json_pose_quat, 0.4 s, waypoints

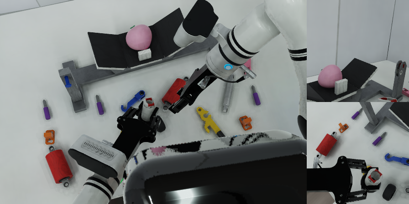R 296 -56 179, -3 49 -87, 72 -59 -36, 43. L 304 12 129, 73 -63 -27, -64 -77 7, 27. Camera 16 71 922, 36 -9 -93, -24 -97 0
{"right": {"position": [0.296, -0.056, 0.179], "rotation": [0.237, -0.888, -0.385, -0.084], "gripper": 0.043}, "left": {"position": [0.304, 0.012, 0.129], "rotation": [0.229, 0.757, -0.251, 0.558], "gripper": 0.027}}

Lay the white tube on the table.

{"right": {"position": [0.293, -0.046, 0.181], "rotation": [0.209, -0.898, -0.384, -0.053], "gripper": 0.042}, "left": {"position": [0.303, 0.002, 0.133], "rotation": [0.222, 0.730, -0.270, 0.587], "gripper": 0.000}}
